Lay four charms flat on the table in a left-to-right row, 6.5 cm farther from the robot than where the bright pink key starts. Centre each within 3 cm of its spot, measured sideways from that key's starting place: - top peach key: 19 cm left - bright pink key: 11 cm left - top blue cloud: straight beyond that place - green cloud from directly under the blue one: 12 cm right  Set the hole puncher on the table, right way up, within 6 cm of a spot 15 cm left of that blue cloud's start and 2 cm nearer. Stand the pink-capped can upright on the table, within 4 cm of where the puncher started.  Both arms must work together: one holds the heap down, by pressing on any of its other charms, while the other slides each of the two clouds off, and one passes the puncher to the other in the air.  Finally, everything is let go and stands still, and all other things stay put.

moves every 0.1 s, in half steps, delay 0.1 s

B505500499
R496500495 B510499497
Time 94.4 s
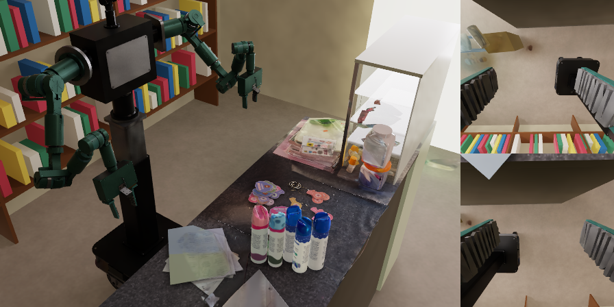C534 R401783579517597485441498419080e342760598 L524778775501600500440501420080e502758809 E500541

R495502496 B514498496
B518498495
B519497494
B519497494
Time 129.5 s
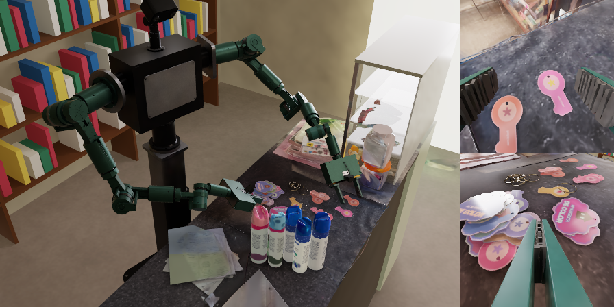C534 R530807621578552535541500409000e402762578 L621803617529571436409500459080e579750732 E500541

R500510500
R500508500
R500508500
R500506500
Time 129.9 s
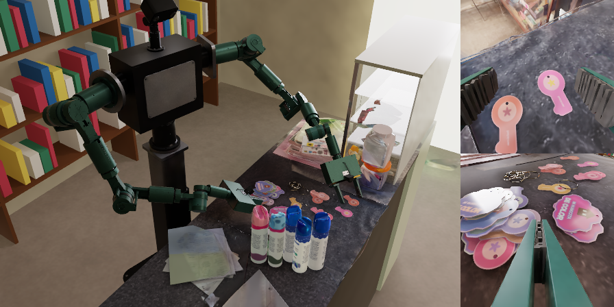C534 R530809621578552535541500409000e402762578 L621803617529571436409500459080e579750732 E500541

R500504500
R500504500
R500506500
R500504500
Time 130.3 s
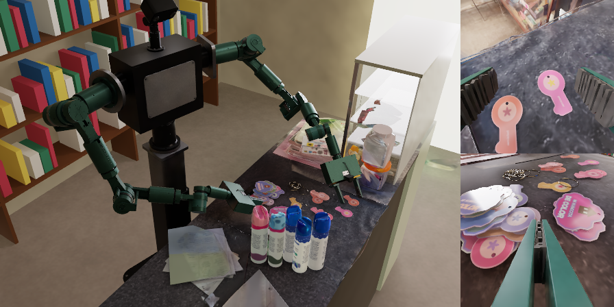C534 R530810621578552535541500409000e402762578 L621803617529571436409500459080e579750732 E500541

R500504500
R500504500
R500504500
R501504501
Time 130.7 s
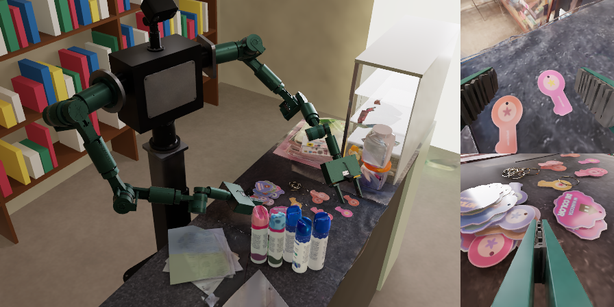C534 R530811621578552535541500409000e403762578 L621803617529571436409500459080e579750732 E500541

R500506500
R500506500
R500504500
R500504500
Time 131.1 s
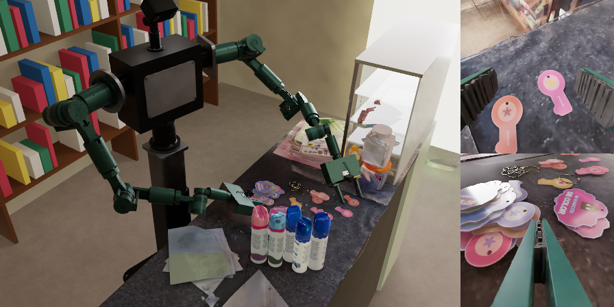C534 R530812621578552535541500409000e403762579 L621803617529571436409500459080e579750732 E500541

R500504500
hold
Re502496491
Re502496491
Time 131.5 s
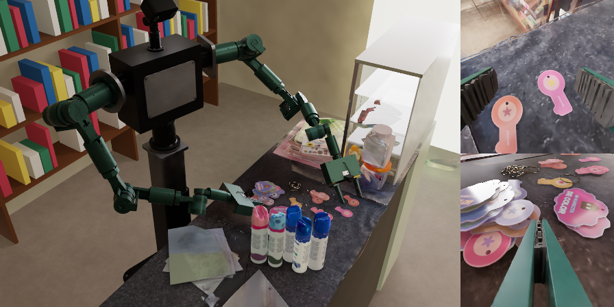C534 R530812621578551535541500409000e403762579 L621803617529571436409500459080e579750732 E500541

hold
hold
hold
hold
